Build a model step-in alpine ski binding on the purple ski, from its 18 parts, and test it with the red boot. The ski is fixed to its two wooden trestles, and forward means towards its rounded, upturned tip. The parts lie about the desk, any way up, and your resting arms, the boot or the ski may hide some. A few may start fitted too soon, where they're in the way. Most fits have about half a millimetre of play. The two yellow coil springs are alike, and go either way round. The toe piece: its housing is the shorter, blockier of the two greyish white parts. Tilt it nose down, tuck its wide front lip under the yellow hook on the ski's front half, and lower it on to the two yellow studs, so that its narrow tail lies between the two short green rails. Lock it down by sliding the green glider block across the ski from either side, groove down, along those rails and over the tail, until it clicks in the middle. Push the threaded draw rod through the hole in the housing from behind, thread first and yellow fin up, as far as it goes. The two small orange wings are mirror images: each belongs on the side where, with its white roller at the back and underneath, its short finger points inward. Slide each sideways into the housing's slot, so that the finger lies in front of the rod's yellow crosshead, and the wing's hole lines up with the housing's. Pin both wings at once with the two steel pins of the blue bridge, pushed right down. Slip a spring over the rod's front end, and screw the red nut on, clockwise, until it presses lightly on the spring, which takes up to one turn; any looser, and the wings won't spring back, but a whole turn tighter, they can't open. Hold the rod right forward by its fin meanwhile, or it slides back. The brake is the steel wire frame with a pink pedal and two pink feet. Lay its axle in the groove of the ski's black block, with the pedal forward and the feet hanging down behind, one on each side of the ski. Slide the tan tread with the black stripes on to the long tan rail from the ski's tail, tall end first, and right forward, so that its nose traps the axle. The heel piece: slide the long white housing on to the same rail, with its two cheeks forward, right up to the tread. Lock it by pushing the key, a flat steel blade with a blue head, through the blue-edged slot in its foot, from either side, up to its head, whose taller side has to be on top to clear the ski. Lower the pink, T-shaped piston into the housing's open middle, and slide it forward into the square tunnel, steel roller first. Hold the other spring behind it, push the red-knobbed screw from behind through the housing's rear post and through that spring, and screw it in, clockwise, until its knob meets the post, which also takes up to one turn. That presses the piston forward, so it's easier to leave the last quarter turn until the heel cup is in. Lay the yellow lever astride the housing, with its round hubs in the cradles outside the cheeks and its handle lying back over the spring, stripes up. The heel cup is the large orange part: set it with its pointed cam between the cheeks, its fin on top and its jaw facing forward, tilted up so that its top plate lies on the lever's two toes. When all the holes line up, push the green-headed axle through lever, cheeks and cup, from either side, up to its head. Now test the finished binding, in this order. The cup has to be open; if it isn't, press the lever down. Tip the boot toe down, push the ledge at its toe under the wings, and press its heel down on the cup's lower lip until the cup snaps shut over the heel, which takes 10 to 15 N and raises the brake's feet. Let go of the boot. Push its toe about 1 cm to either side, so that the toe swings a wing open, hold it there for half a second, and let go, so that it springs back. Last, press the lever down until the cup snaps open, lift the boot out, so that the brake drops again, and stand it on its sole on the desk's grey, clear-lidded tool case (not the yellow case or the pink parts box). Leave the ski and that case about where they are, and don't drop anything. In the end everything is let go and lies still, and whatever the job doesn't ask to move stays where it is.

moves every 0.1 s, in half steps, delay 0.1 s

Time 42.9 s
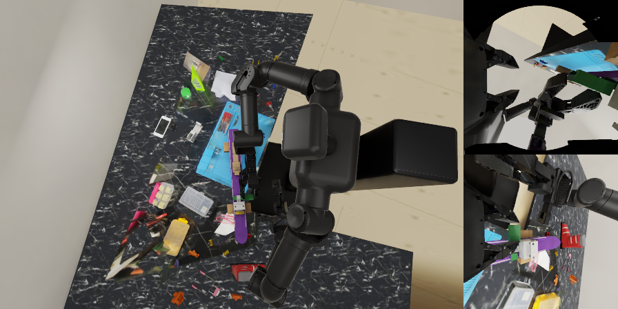C579 R522797252504570429400500494052e526719376 L556783275487496599462408491062e533715173

R503504499
R503502497
R505500498
R504498500
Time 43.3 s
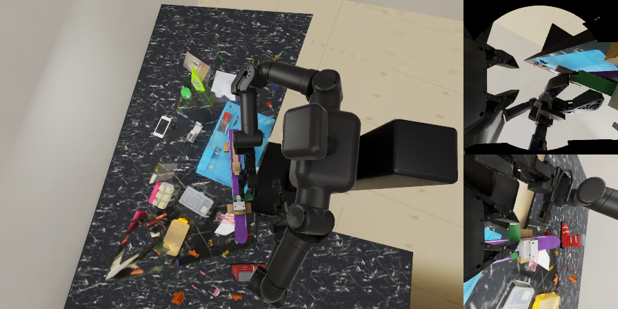C579 R521797251504570429400500494052e526719376 L556783275487496599462408491062e533715173

R504498502
R504498502
R505498504
R503500503
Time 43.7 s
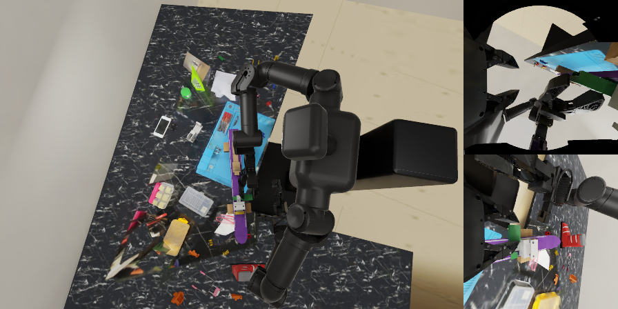C579 R521797252504570429400500494052e526719376 L556783275487496599462408491062e533715173

R503504503
R504502502
R504500500
R504500500
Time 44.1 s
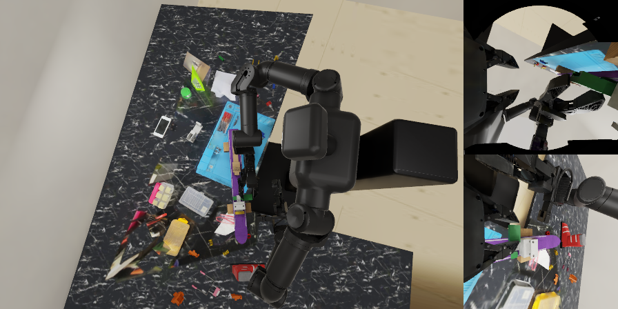C579 R521797252504570429400499494052e526718376 L556783275487496599462408491062e533715173

R506502501
R506502501
R506500501
R506502501
R506502501
R506500501
R506500501
R506502501
R506502501
R506500501
R506500501
R506500501
R500500500500498500500
R494500499
R487500499499498502500
R485500500
R493500501
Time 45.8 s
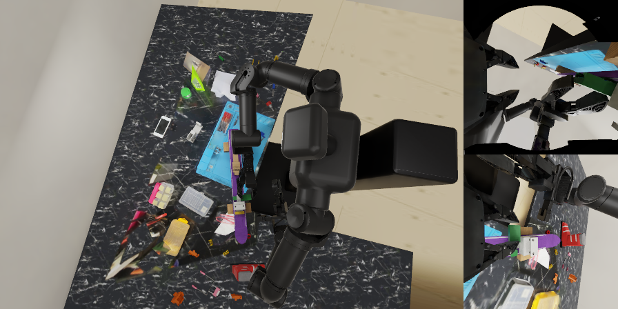C579 R519797251504570429400499493052e526718376 L556783275487496599462408491062e533715173

R492500499
R489500500
R489500500
R489500500
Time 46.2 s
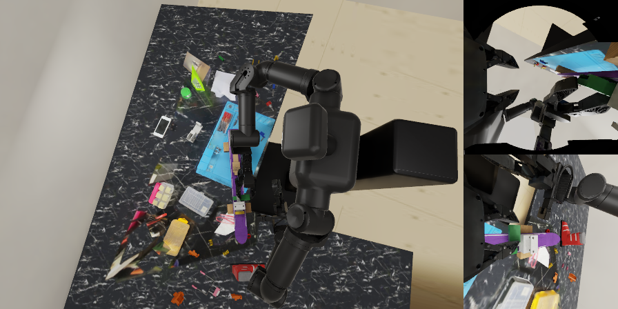C579 R517797251505570429400499493052e525718375 L556783275487496599462408491062e533715173

R487500499
R489500500
R494500499
hold
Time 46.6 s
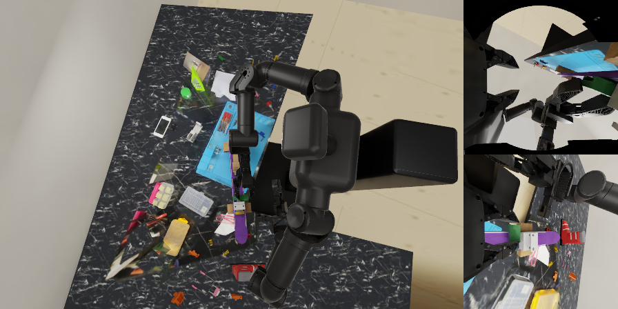C579 R515797251504570429400499493052e525717375 L556783275487496599462408491062e533715173

hold
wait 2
R494502499
R486502498502500496500
R487502499
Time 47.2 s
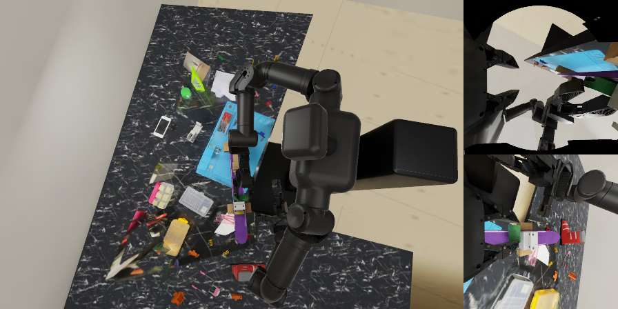C579 R515797251506570429400500492052e524717375 L556783275487496599462408491062e533715173

R485502500
R492502499
R489502500
R493502501
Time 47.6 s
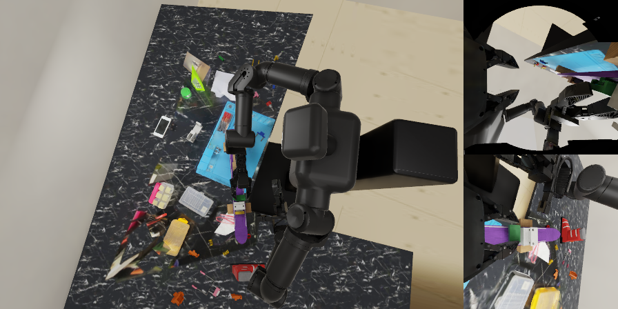C579 R511797251505570429400500493052e524717374 L556783275487496599462408491062e533715173

R494502499
R489502500
R494502499
hold
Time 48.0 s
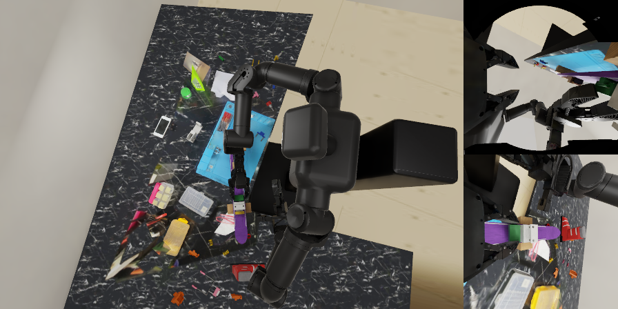C579 R509797251505570429400500493052e523716373 L556783275487496599462408491062e533715173

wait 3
R504502502
R506502501
R506502501
R506500501
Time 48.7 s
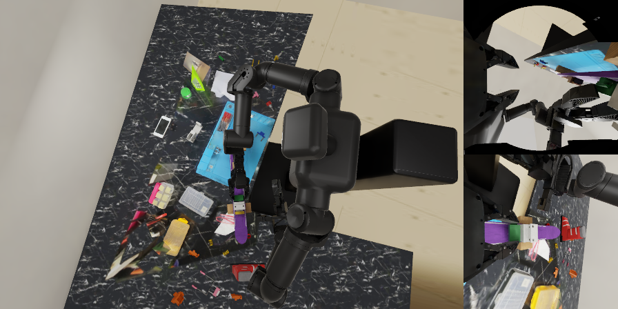C579 R509797251505570429400500493052e523716373 L556783275487496599462408491062e533715173

R506500501
R506502501
R506502501
R506500501
R506502501
R506502501
R506500501
R506502501
R506502501
R506500501
R506502501
R508502501
R510500502
R510502502
R508502501
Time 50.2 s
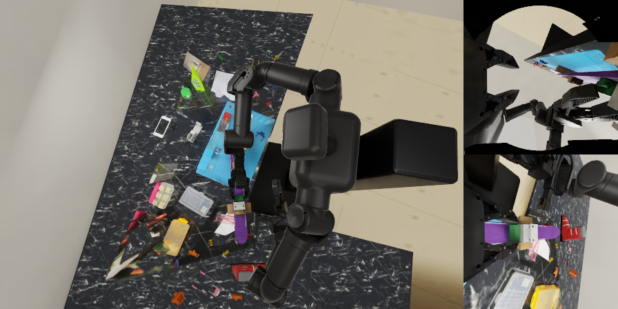C579 R509797251504570429400499493052e523716373 L556783275487496599462408491062e533715173

R508502501
R508502501
R508502501
R508502501
R508502501
R508500501
R508500501
R506502501
R504502500
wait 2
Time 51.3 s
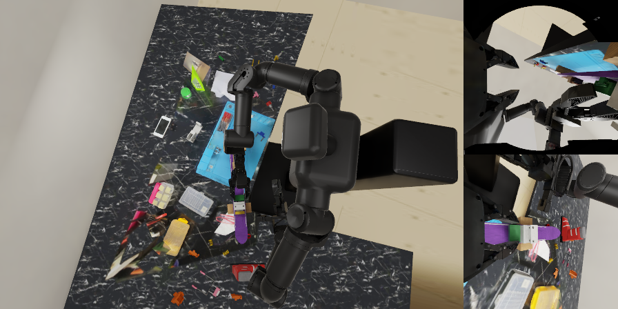C579 R510797251505570429400500493052e524717373 L556783275487496599462408491062e533715173

R502500501500500500514
R502500501500500500509
R500500500500500500506
R496496498
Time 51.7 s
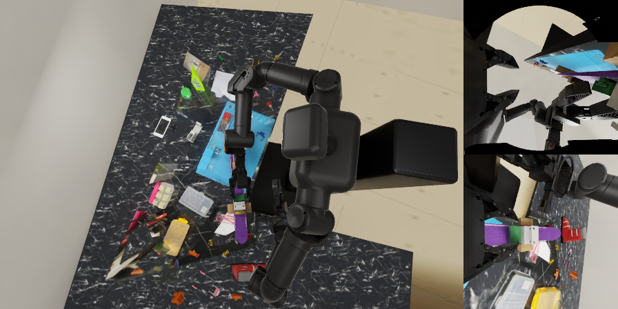C579 R511797251506570429400500492060e524716375 L556783275487496599462408491062e533715173

R494496498
R494496498
R494496498
R494496498
R494496498
R496496498
R496496498
R496498498
R499498497
R499498497
R498498499
R498498499
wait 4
R499474528
R497450558499496502500
R502458572499486502500
R511478572499480502500
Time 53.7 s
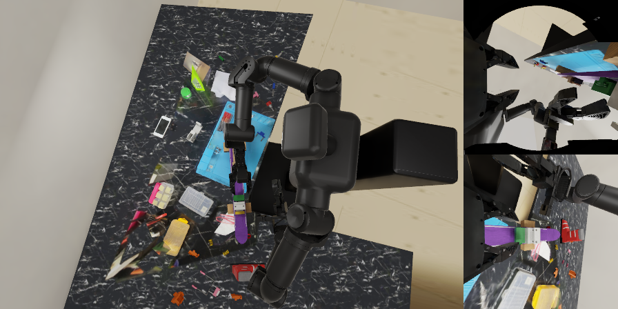C579 R511790260509570429401500487060e525711381 L556783275487496599462408491062e533715173

R516492574502480501500
R509494550502486501500
R510494548502486501500
R518492560500480500500
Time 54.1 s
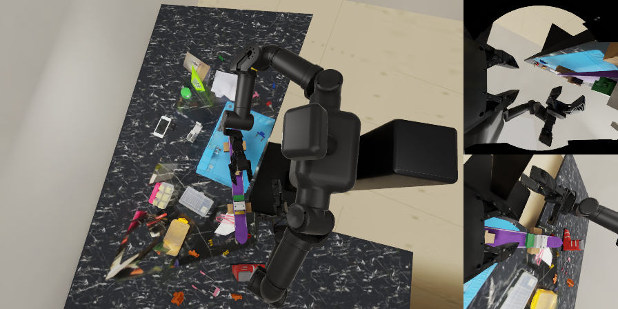C579 R515789271518570431403500474060e529705390 L556783275487496599462408491062e533715173

R516494574502478501500
R509498551502486501500
R507500551502488501500
R517498562500480500500
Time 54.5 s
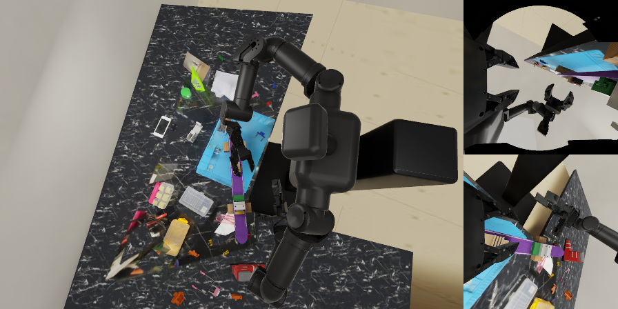C579 R519787283528570434408500461060e532701396 L556783275487496599462408491062e533715173

R513498573500478500500
R505500550502488501500
R507502551501488503500
R518500564499478502500
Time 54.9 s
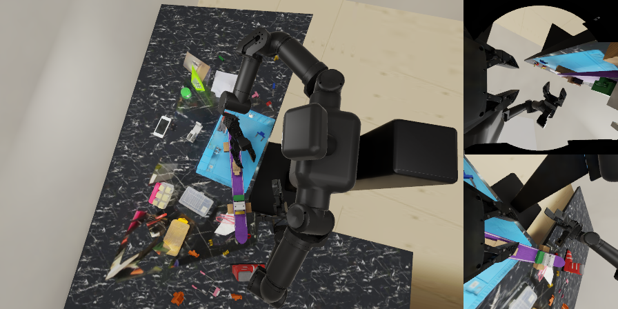C579 R522787294536570438414499449060e536698401 L556783275487496599462408491062e533715173

R514504575502480501500
R507502551502488501500
R508502549502486501500
R516500564500480500500
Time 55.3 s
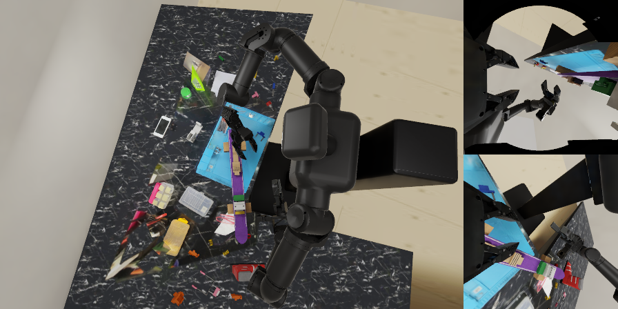C579 R525787306544570444422499437060e539696404 L556783275487496599462408491062e533715173

R514502573502480501500
R509504550502486501500
R508502547500486500500
R516502564500480500500
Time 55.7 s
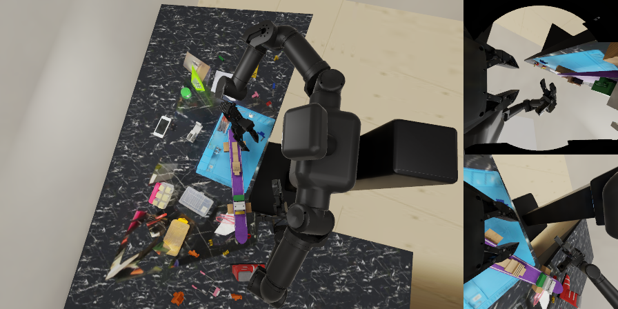C579 R529786318551570450431499427060e542696405 L556783275487496599462408491062e533715173

R516504574502478501500
R509504550502486501500
R508504549502486501500
R516502564500480500500
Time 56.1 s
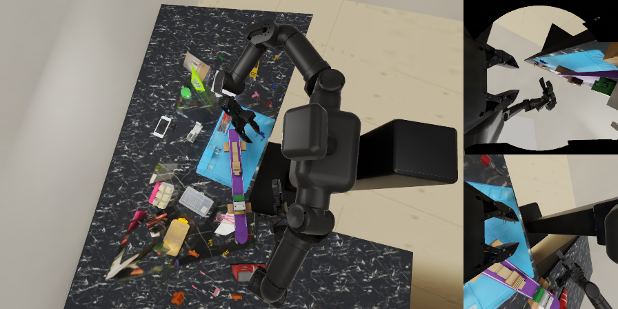C579 R532787329557571458442499418060e543695406 L556783275487496599462408491062e533715173

R516504574502480501500
R511504550502486501500
R512504549500486500500
R517502562500480500500
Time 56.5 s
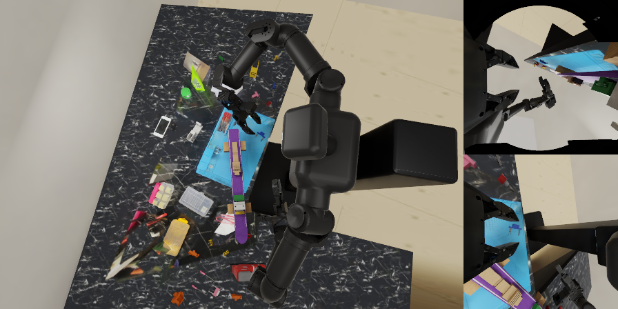C579 R535787341562571466453498411060e544695407 L556783275487496599462408491062e533715173

R520506571503478499500
R514506549503486499500
R514506549500486500500
R519504562500480500500
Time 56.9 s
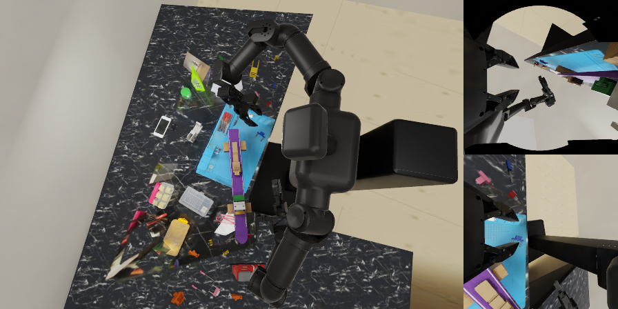C579 R538787353566571475466498406060e544696407 L556783275487496599462408491062e533715173

R520506571503478499500
R515504546501486498500
R515506546500484500500
R519506562500478500500
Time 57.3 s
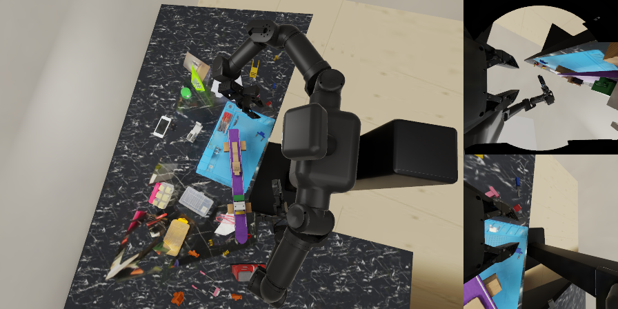C579 R541788365568571484479499402060e544697407 L556783275487496599462408491062e533715173

R520506571503478499500
R513506547503486499500
R515506546500486500500
R520506561500478500500
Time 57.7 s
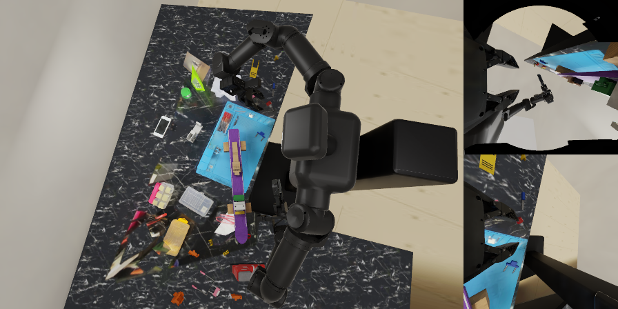C579 R544789377570571494493499400060e544698406 L556783275487496599462408491062e533715173

R520506570500478500500
R511504546500486500500
R513504547503486499500
R517506562502480501500
